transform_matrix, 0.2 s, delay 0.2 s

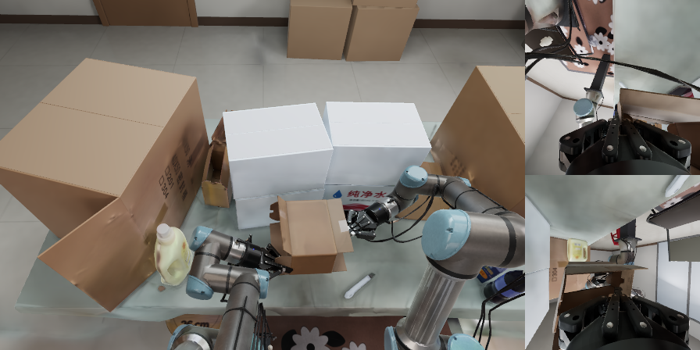R 357 -19 244, -56 83 2, -83 -56 0, 0. L 239 178 231, -10 -88 -47, 98 -1 -18, 3. Camera -155 259 1239, 61 0 -80, 1 -100 0
right matrix: -0.008 -0.830 -0.557 0.357 0.013 -0.557 0.830 -0.019 -1.000 0.000 0.015 0.244; gripper: 0.000
left matrix: -0.149 0.984 -0.096 0.239 0.482 -0.013 -0.876 0.178 -0.863 -0.176 -0.473 0.231; gripper: 0.003

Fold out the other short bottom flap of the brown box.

right matrix: -0.009 -0.833 -0.554 0.337 0.010 -0.554 0.833 0.024 -1.000 0.001 0.013 0.245
left matrix: -0.151 0.984 -0.098 0.239 0.483 -0.013 -0.876 0.178 -0.862 -0.180 -0.473 0.231; gripper: 0.000
